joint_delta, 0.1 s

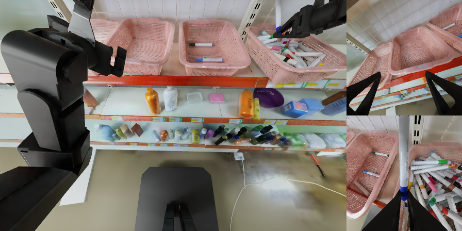R joints -65 60 54 -86 -85 -5 57, 675 -355 136, 63 32 -70, 30 -94 -16, 12. L joints 27 -24 -12 136 10 0 -89, 529 216 171, 93 0 -37, -15 -91 -39, 99. Torso joints 40. Base. Camera 218 26 338, 50 0 -87, 1 -100 0

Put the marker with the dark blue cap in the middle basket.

R517477478483463423461488 B500500500
